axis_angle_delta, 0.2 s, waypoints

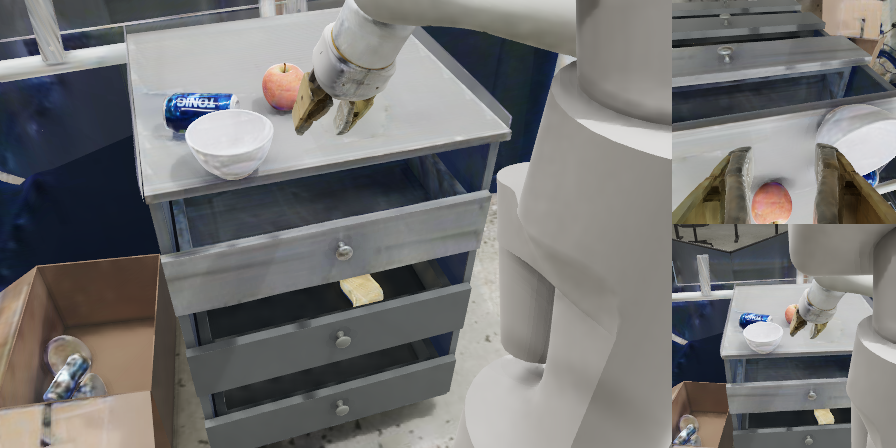R 518 9 97, 42 20 -88, 4 97 24, 46. Camera -152 233 514, 72 -27 -64, -35 -94 0

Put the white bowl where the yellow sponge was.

position: 4.4 2.9 0.7; rotation: 0.91 0.39 0.16 0.8; gripper: 4.5
